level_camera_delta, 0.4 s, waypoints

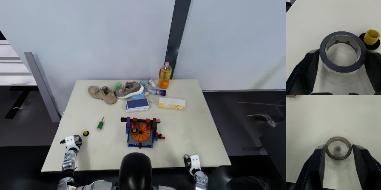R 312 954 307, -17 51 84, 98 0 20, 34. L -415 943 415, -25 46 85, 96 0 29, 56. Camera 987, 2 75 66, 100 -3 0

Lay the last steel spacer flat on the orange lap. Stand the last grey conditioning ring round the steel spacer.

R501489501502500501466 L499493499500500500459
